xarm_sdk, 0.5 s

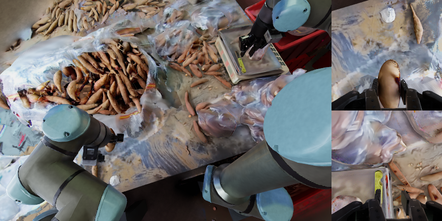R 550 -494 993, -1 0 -100, 17 99 0, 36. L 350 175 943, 12 3 -99, 30 95 7, 38. Camera 161 -3 1536, 38 -10 -92, -28 -96 -1
right.set_servo_cartesian([549.8, -493.7, 993.4, 179.9, -0.4, 170.3])
right.set_gripper_position(351)
left.set_servo_cartesian([349.5, 175.0, 943.3, 176.0, 5.9, 162.2])
left.set_gripper_position(367)

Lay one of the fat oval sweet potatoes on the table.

right.set_servo_cartesian([549.8, -493.7, 993.2, 179.9, -0.3, 170.3])
right.set_gripper_position(354)
left.set_servo_cartesian([281.2, 155.2, 838.6, 179.9, 1.7, 173.3])
left.set_gripper_position(4)
